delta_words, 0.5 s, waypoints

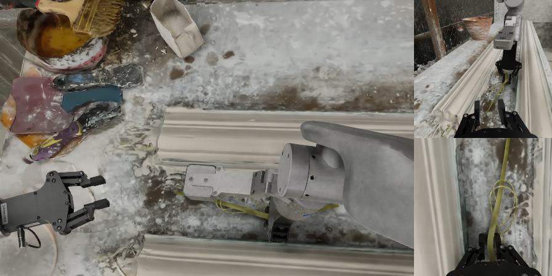R -74 849 181, -31 95 3, 11 0 99, 15. L -313 744 203, 97 11 24, 24 0 -97, 28. Camera 866, -19 92 34, 98 20 0

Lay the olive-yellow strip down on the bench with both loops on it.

R up 8 away 1 open 5 L right 0 open 1
